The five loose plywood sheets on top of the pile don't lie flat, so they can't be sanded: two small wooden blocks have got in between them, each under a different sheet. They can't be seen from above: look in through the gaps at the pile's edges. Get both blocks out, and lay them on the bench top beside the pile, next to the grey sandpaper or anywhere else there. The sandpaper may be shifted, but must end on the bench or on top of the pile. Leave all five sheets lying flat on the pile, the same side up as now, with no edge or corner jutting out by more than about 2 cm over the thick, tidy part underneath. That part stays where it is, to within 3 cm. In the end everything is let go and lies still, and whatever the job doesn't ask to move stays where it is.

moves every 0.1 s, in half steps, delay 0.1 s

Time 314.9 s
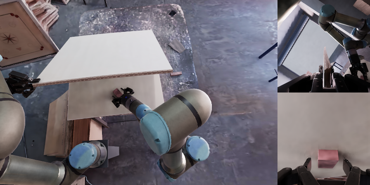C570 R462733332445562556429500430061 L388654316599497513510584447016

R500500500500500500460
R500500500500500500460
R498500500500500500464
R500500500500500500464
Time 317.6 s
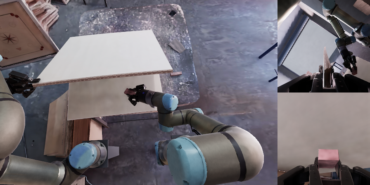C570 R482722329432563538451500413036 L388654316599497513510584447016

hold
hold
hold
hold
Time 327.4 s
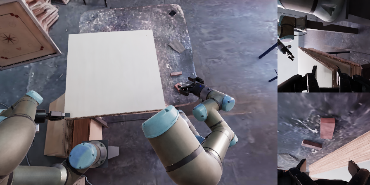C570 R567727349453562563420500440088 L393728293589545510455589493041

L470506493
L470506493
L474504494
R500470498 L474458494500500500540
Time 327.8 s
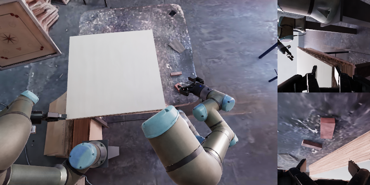C570 R567727349453562563420500440088 L388729291589545510455589493041

R500440500 L470414495500500500540
R500416500 L464382496500500502540
R500418500 L464384496500500502531
R500448498 L477428497500500502518
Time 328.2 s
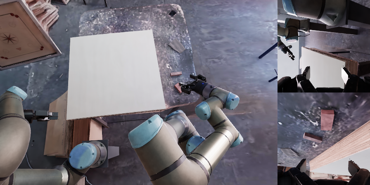C570 R566714349453562563420500440088 L381712291589545510455589493083

R500480500 L489470498500500500505
hold
hold
hold
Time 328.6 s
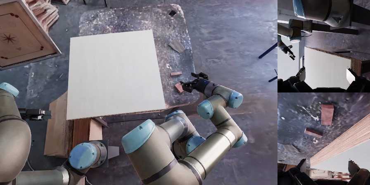C570 R567712349453562563420500440088 L380708290589545510455589493088

hold
hold
hold
hold
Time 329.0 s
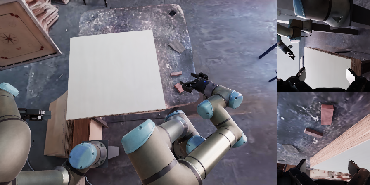C570 R567712349453562563420500440088 L380708290589545510455589493088

hold
hold
hold
hold
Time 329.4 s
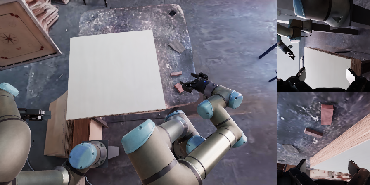C570 R567712349453562563420500440088 L380708290589545510455589493088

hold
hold
hold
hold
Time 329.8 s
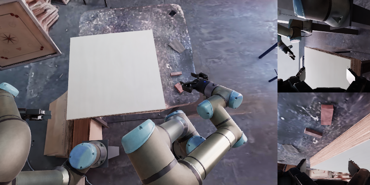C570 R566712349453562563420500440088 L380708290589545510455589493088

done
